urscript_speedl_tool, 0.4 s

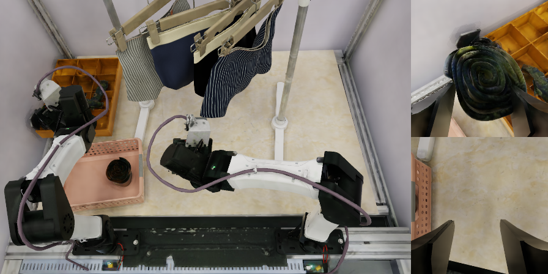R -82 796 371, -25 62 75, 96 23 13, 56. L -492 765 514, -81 27 51, 54 1 84, 60. Camera 955, -3 87 48, 100 4 0

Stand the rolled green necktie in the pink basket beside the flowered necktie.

speedl(in_tool([0.000, 0.000, 0.000, 0.00, 0.00, 0.00]), a=5) # right
rq_move(88) # right
speedl(in_tool([-0.024, -0.081, -0.083, 0.23, -0.04, -0.04]), a=5) # left
rq_move(198) # left
